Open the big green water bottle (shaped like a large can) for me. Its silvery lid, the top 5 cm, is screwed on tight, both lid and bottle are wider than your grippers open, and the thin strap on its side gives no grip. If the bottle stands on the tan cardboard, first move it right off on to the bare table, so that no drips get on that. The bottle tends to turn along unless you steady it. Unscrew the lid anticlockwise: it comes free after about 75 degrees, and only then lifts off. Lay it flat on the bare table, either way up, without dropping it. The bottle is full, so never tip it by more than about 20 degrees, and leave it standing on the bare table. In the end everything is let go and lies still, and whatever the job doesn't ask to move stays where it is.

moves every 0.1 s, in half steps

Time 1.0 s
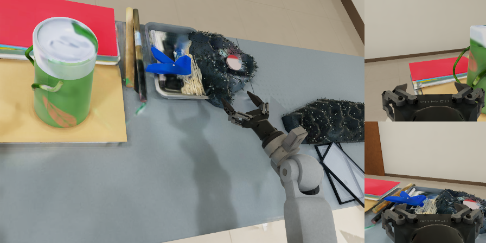C555 R612661374457526587589497545103e650650219 L445662338506529596600499494102e469647180

R470498498498490498500 L509496507498512502500
R438494493495478495500 L518494513496524501500
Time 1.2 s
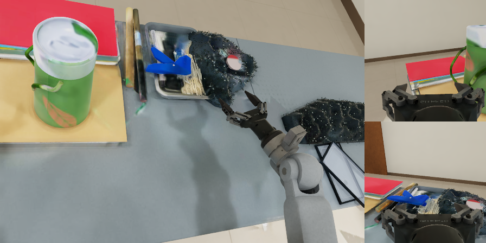C555 R608661373454528584587497549103e651649220 L447662339512530595599500487102e466646181

R436492495495478495500 L512494514495522503500
R438488497497478495500 L514500512493522503500
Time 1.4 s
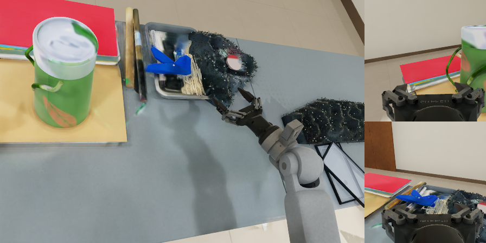C555 R602660372448530580583497556103e653649224 L448661340519531593598501479102e460644184

R428492494494476497500 L520498515494526501500
R438492495496480497500 L512496514495522503500
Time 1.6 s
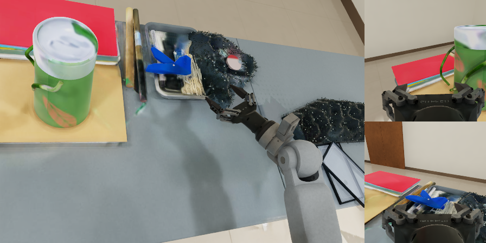C555 R596660372443532576579497561103e655648227 L450660341526533591596501472102e456642186

R438494495496478497500 L512500514495522503500
R432496494495476495500e527484554 L518500513494526501500
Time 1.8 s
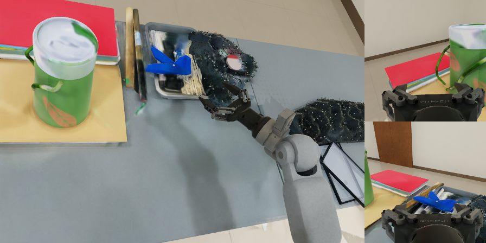C555 R588659371436534569573497568103e656647232 L452659343535535587593501462102e450639190

R440494498495480495500e525482552 L510496514494522501500e448468537
R438494493495478495500 L512498514493522503500e452468540
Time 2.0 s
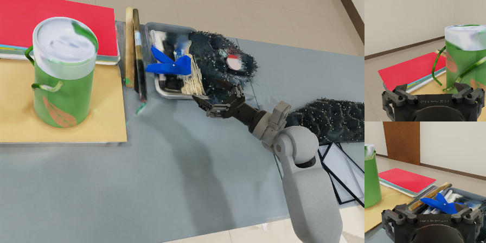C555 R582658370432536564567497574103e659645238 L454659344542537583589501455102e445636195

R430494492495476495500 L518500513493526503500
R440494498497480495500 L512498514495522503500
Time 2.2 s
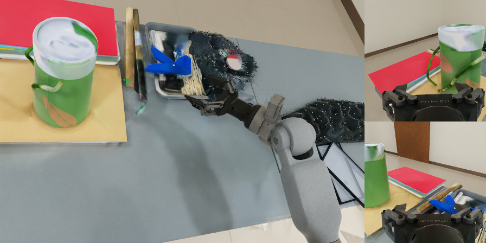C555 R577658370428538558563498578103e659645242 L456658345548538579585501448102e442634198

R440494498497478495500 L510498514495522503500
R434496495495476495500e507480568 L516498514493526503500
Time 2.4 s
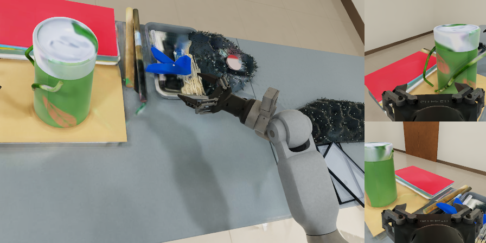C555 R569657369424540551555498584103e659643249 L458657346555540573579501439102e438631205

R440494498497480495500e507478564 L510498514493522503500
R440496496497478493500 L510498514495522503500
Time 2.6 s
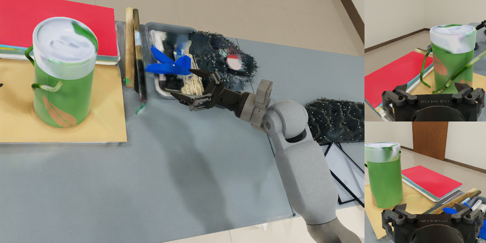C555 R562656368421542544548499588103e660641255 L460657348561542567574501432102e436629211

R432496492495476493500 L514500514495524505500
R442494498497480493500 L510496516497520506500
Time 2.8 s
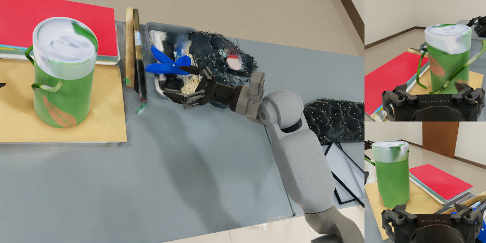C555 R557656367419544538542499591103e659640260 L461656349565544562569501427102e435627215

R438494497499480494500 L510496514497522506500
R432496496499476494500 L514498512495526505500
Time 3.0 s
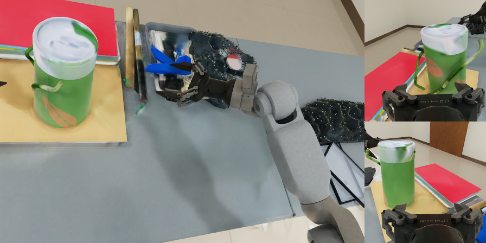C555 R550656366417547530533498594103e656638268 L463655350570546554561502420102e434624223

R436494495499478494500 L512496516495522505500e487466561
R438494497499480494500e479474566 L512498516495520505500e488462559
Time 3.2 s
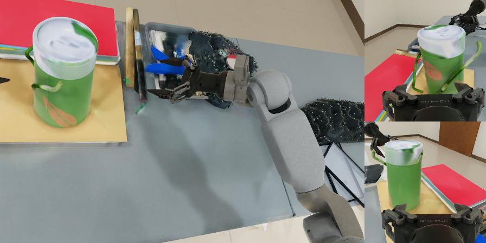C555 R543655366416549524526498597103e653637274 L465654352573548548554502416102e433621230

R432494494499478494500e472470571 L512500512495524507500
R438494497499478494500 L510498514497522506500
